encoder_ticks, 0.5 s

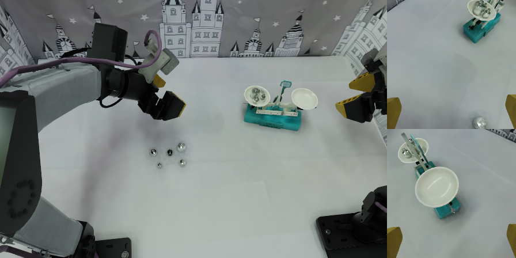R joints -28 78 52 -50 -47 -63, 283 -322 153, 48 57 -66, 69 -72 -12, 94. L joints -15 91 55 -18 43 28, 328 104 138, 23 -77 -60, -87 -43 22, 94. Camera -79 124 653, 51 -11 -85, -11 -99 6
1732,2940,2639,1478,1512,1336,94,1872,3085,2672,1841,2535,2363,94

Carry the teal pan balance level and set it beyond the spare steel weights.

1722,3059,2613,1495,1409,1131,94,1813,3269,2736,1988,2669,2460,94
